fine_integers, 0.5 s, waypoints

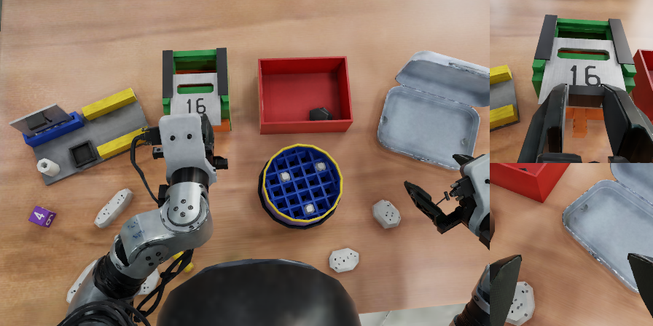R 239 -270 92, 72 34 -60, 42 -91 -2, 82. L 328 81 115, 91 -1 -42, 1 -100 5, 26. Camera 113 16 689, 25 -1 -97, -4 -100 0
23874,-26991,9163,-25792,-5522,-12870,8161,32799,8105,11547,26170,475,16746,2595

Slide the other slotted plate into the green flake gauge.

23887,-26988,9184,-25786,-5523,-12881,8180,32930,8079,11540,26130,471,16809,0
